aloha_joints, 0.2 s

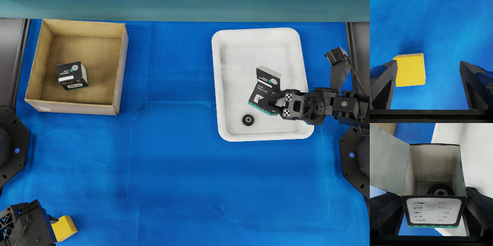R joints -22 -23 76 -7 -22 69, 101 -187 104, 29 81 -51, 27 -58 -77, 47. L joints -57 -7 40 31 57 -103, -188 235 110, 20 -40 -90, -88 -48 2, 61. Camera -164 -16 801, 30 2 -95, 3 -100 -1
[-0.987, -0.124, 0.700, 0.547, 1.002, -1.797, 0.87, -0.383, -0.399, 1.324, -0.124, -0.381, 1.202, 0.68]

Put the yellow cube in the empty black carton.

[-1.019, -0.103, 0.733, 0.534, 1.004, -1.854, 0.86, -0.393, -0.353, 1.300, -0.093, -0.354, 1.356, 0.60]
